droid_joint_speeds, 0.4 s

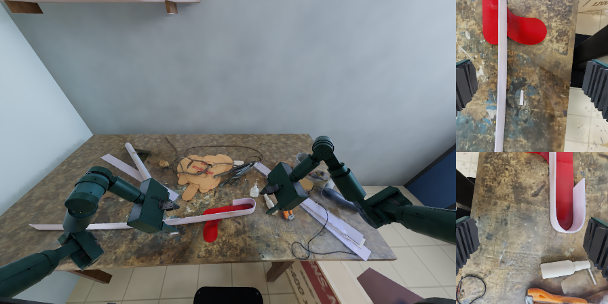R joints -57 69 71 -108 58 110 -42, 395 -155 205, -3 43 -90, 99 15 4, 80. L joints 52 77 -58 -124 -51 116 1, 325 209 205, 7 -41 -91, -99 -15 0, 80. Torso joints 213. Base. Camera 55 1 775, 75 1 -66, 1 -100 0

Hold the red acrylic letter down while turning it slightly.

[0.00, 0.00, 0.00, 0.00, 0.00, 0.00, 0.00, 0.00, 0.00, 0.00, 0.00, 0.00, 0.00, 0.00, 0.00, 0.00, 0.000, 0.048, 0.016, 0.000]
